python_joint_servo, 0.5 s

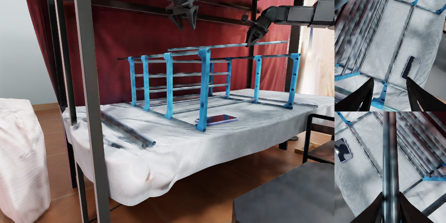R joints -83 50 78 -90 -89 20 65, 506 -191 311, 27 47 -84, 86 -52 -2, 23. L joints 86 -55 -75 90 95 -32 -71, 473 219 355, 22 -50 -84, -92 -39 0, 49. Camera -186 717 210, 83 -51 -22, -52 -85 -1
right.servo_j([-1.455, 0.881, 1.354, -1.567, -1.557, 0.355, 1.133])
right.gripper.move(0.023)
left.servo_j([1.508, -0.966, -1.303, 1.578, 1.664, -0.556, -1.244])
left.gripper.move(0.049)

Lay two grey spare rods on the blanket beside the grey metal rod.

right.servo_j([-1.399, 1.162, 1.285, -1.723, -1.514, -0.025, 1.098])
right.gripper.move(0.000)
left.servo_j([1.422, -1.258, -1.313, 1.639, 1.577, -0.332, -1.121])
left.gripper.move(0.050)
